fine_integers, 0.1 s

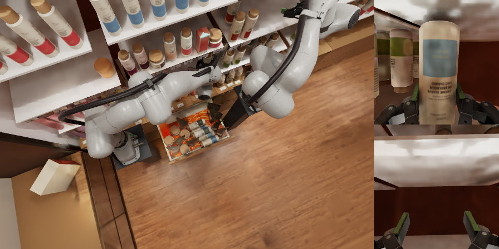R 246 -680 393, 85 0 -53, -1 100 -1, 91. L 306 -255 110, 85 -47 -24, 47 88 -7, 58. Camera -318 148 1120, 23 -9 -97, -38 -92 -1
24555,-68020,39305,-160,21287,-78,9080,30564,-25533,11000,3948,17919,-4110,5806

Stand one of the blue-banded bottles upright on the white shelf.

24555,-68019,39309,-160,21287,-78,9080,30817,-26752,9912,4144,17891,-4169,1964
